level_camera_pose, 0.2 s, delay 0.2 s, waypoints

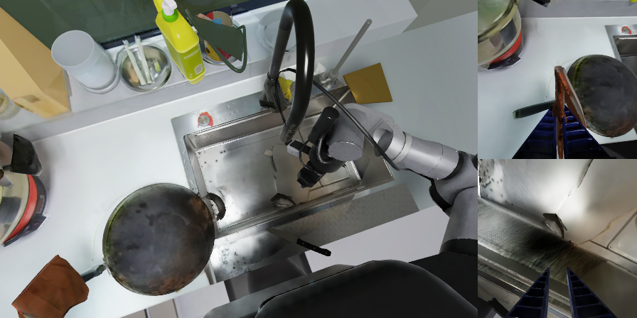R 215 749 90, -14 96 -26, 72 28 63, 25. L -394 496 -194, -14 69 71, 97 -7 25, 9. Camera 937, 0 97 22, 100 0 0
R554687273486596474572528563025 L402624202486569571597493525009

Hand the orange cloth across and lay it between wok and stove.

R553694273489596474570526566021 L397630190482570569593490535000
